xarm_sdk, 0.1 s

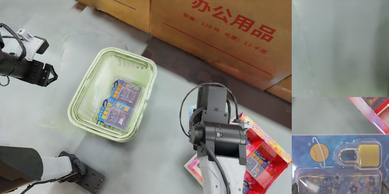R 325 -116 215, 35 -14 -93, -85 -46 -25, 67. L 229 421 237, 32 5 -94, 18 -98 1, 82. Camera 147 -5 783, 30 16 -94, 48 -87 0
right.set_servo_cartesian([325.5, -115.9, 215.4, -165.0, -16.0, -66.0])
right.set_gripper_position(577)
left.set_servo_cartesian([228.8, 421.4, 237.2, 179.3, -19.1, 10.4])
left.set_gripper_position(710)

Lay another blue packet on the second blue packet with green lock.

right.set_servo_cartesian([326.5, -149.2, 216.8, -161.3, -12.6, -74.2])
right.set_gripper_position(487)
left.set_servo_cartesian([229.0, 421.7, 237.1, 179.3, -19.1, 10.4])
left.set_gripper_position(715)
